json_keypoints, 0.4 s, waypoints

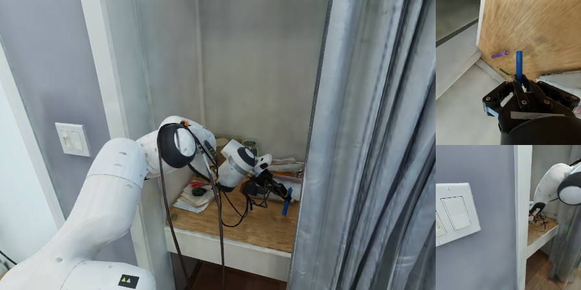R 786 -78 103, 29 -71 -65, 53 68 -51, 17. Camera -82 -344 761, 74 52 -42, 57 -82 -2
{"arm": {"points": [751.7, 6.8, 181.2, 776.3, -90.5, 112.8, 795.9, -65.4, 94.1]}}

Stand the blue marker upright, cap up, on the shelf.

{"arm": {"points": [753.1, 3.9, 166.1, 791.6, -94.2, 107.7, 806.6, -82.5, 101.5]}}
